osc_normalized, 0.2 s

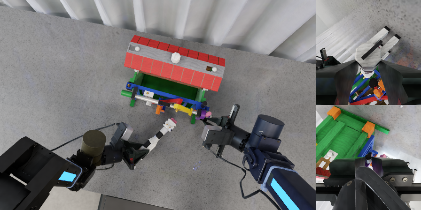R 429 -156 110, 41 68 -61, -87 8 -49, 13. L 305 26 54, 30 -82 -49, 40 57 -72, 32. Camera 311 -16 768, 21 3 -98, 18 -98 1

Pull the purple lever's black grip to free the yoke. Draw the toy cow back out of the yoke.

[0.001, 0.003, 0.004, -0.006, 0.002, 0.005, 0.13, 0.000, -0.001, 0.003, -0.002, 0.002, -0.001, -0.31]
